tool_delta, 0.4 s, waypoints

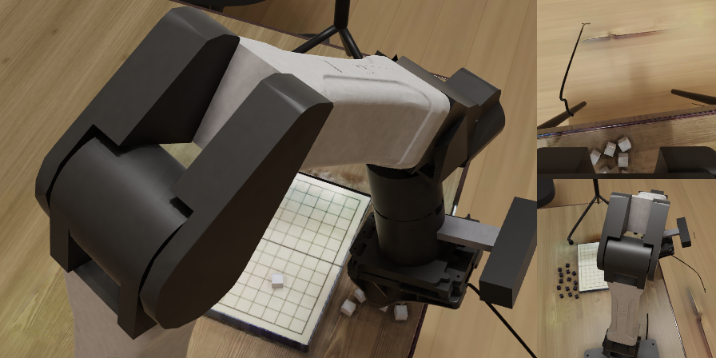R 104 669 373, 21 97 -15, -47 -3 -88, 17. Camera 697, 0 80 60, 100 0 0

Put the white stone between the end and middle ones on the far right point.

R499496504501500503499
